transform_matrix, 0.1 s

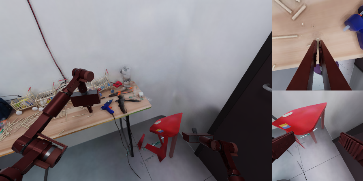R 644 -402 -164, 68 -1 -73, -1 -100 0, 92. L 690 315 43, 1 -1 -100, 20 -98 1, 3. Base. Camera 139 -3 647, 79 1 -61, 1 -100 -1
right matrix: 0.732 -0.014 0.681 0.644 -0.013 -1.000 -0.007 -0.402 0.681 -0.004 -0.732 -0.164; gripper: 0.092
left matrix: 0.981 0.196 0.006 0.690 0.196 -0.981 -0.005 0.315 0.005 0.006 -1.000 0.043; gripper: 0.003
base: 0.000 0.000 0.000

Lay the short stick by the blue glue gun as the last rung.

right matrix: 0.731 -0.014 0.682 0.644 -0.013 -1.000 -0.007 -0.402 0.682 -0.004 -0.731 -0.163
left matrix: 0.968 0.249 0.008 0.672 0.250 -0.968 -0.007 0.337 0.006 0.008 -1.000 0.062; gripper: 0.000
